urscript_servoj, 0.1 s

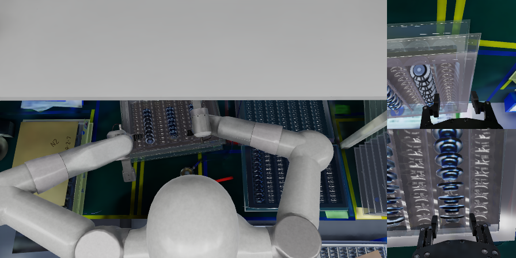R joints 72 19 -93 -88 147 25 -74, 421 -8 75, 19 3 -98, 15 -99 0, 52. L joints -103 63 126 -121 40 -10 -57, 395 255 125, 40 5 -91, -13 99 0, 52. Camera 36 4 1222, 33 0 -94, -1 -100 -1
servoj([1.2611, 0.3370, -1.6175, -1.5441, 2.5592, 0.4334, -1.2923]) # right
rq_move(68) # right
servoj([-1.7951, 1.0926, 2.2074, -2.1120, 0.7001, -0.1797, -0.9927]) # left
rq_move(68) # left

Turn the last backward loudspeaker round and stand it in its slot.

servoj([1.2793, 0.3783, -1.6097, -1.6286, 2.5351, 0.3914, -1.3085]) # right
rq_move(67) # right
rq_move(67) # left
